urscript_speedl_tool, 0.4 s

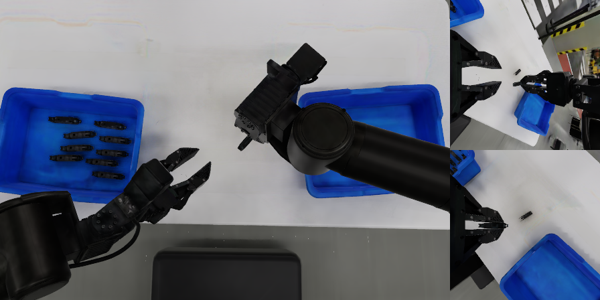R 64 729 145, 0 100 0, 75 0 -66, 14. L -51 701 80, 56 64 52, 68 1 -73, 31. Camera 851, 0 99 14, 100 0 0

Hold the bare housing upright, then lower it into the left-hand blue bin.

speedl(in_tool([-0.020, -0.024, -0.001, -0.01, 0.01, 0.12]), a=5) # right
rq_move(255) # right
speedl(in_tool([0.023, 0.027, 0.049, 0.07, 0.07, -0.04]), a=5) # left
rq_move(177) # left
